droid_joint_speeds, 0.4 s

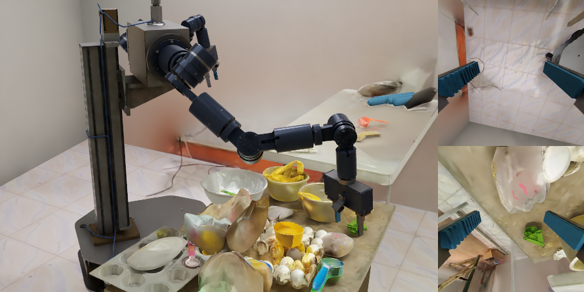R joints 134 -49 85 51 39 -91 -31, 454 -772 93, 17 4 -98, -16 99 1, 90. L joints -127 -60 123 -134 -49 129 -18, 460 434 289, 23 2 -97, -66 -74 -17, 92. Torso joints 491. Base. Head -44 53. Camera -428 -1930 863, 34 88 -34, 93 -36 0

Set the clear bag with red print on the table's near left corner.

[-0.12, -0.08, 0.00, -0.05, -0.05, 0.17, 0.01, 0.02, 0.00, 0.00, 0.00, 0.00, 0.00, 0.00, 0.00, 0.00, 0.000, 0.000, 0.000, 0.000, 0.00, 0.00]
